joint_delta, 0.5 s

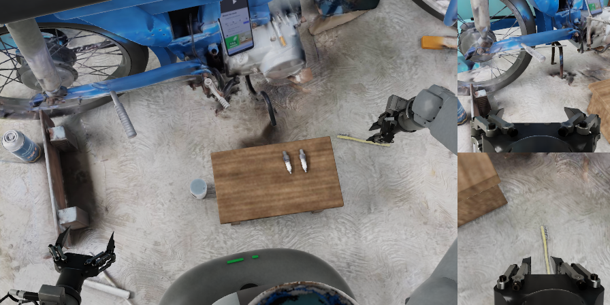R joints 22 41 -109 59 58 -5 -36, 496 -419 126, 12 23 -97, 90 -44 1, 31. L joints 110 -82 -76 -136 -12 33 47, 294 340 381, 79 -20 -59, -26 -96 -3, 97. Camera 116 55 1483, 27 -4 -96, -14 -99 0

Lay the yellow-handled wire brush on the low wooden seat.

R355603540262474603427501
